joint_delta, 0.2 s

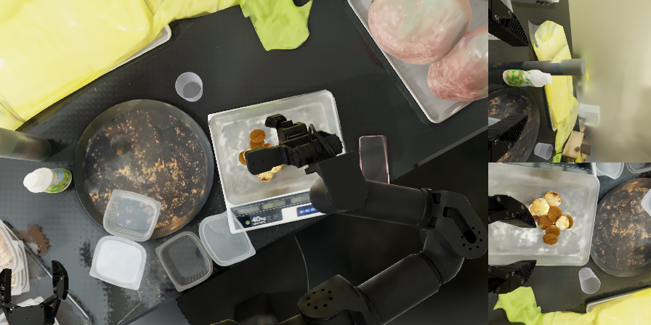R joints -28 -81 18 -142 -8 62 70, 402 -302 229, 32 17 -93, 94 -16 29, 56. L joints 26 12 52 -159 36 60 -31, 372 336 272, 93 -26 -27, -26 -97 2, 105. Camera 319 -188 1396, 5 -2 -100, -42 -91 0

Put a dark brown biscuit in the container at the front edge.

R334563683569685410725499
